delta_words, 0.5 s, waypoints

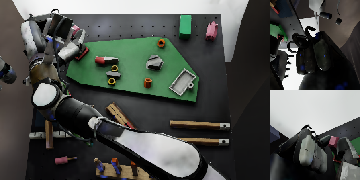R -162 735 453, 45 77 45, 73 -3 -68, 15, tips 41 90 64, 42 50 70, 23 74 2, 36 73 -13, 47 71 -29. L -308 725 335, 77 64 1, -54 65 53, 29, tips 35 -99 76, 32 -42 79, 25 -73 17, 41 -70 5, 56 -67 -8. Camera 854, -3 93 37, 100 3 0

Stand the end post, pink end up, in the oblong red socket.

R left 3 down 8 tipaway 0 close 15t500500500i500500500 L right 0 open 6t500501500i500499500
